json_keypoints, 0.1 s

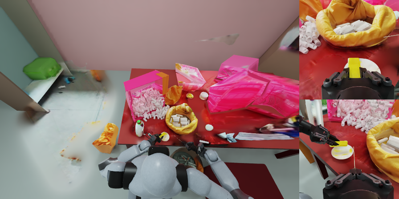R 329 -291 112, 58 57 -58, 70 -71 0, 1. L 418 -109 49, 57 -61 -55, -73 -68 0, 24. Camera -79 45 1294, 62 0 -78, 2 -100 2
{"right": {"points": [259.9, -359.9, 181.4, 321.8, -283.7, 111.5, 336.7, -298.7, 111.5]}, "left": {"points": [349.4, -36.2, 114.7, 402.1, -124.5, 48.9, 434.5, -94.0, 49.0]}}

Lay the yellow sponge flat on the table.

{"right": {"points": [259.8, -359.8, 181.4, 322.2, -284.1, 111.5, 336.2, -298.3, 111.5]}, "left": {"points": [350.6, -9.7, 113.5, 407.2, -94.8, 47.9, 434.5, -68.0, 47.7]}}
